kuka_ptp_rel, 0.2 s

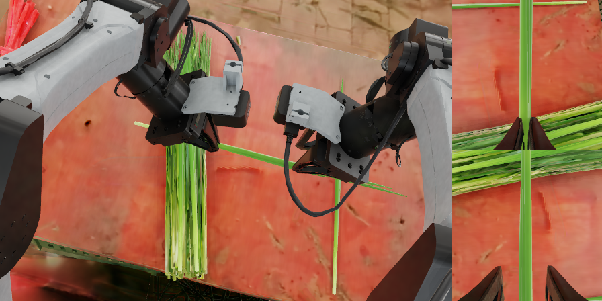R joints -3 104 91 -75 -27 -94, 348 -123 168, 6 46 -89, 100 0 7, 33. L joints -11 109 87 -61 39 76, 354 3 140, -2 -64 -77, -100 1 2, 7. Camera 4 -9 718, 51 -2 -86, 19 -97 13

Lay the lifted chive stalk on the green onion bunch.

R: PTP_REL {A1 0.01, A2 -2.04, A3 -0.42, A4 0.68, A5 0.10, A6 1.00}
R: GRIP(25.9)
L: PTP_REL {A1 -0.18, A2 -3.07, A3 -4.07, A4 4.81, A5 -0.71, A6 -5.59}
L: GRIP(4.7)
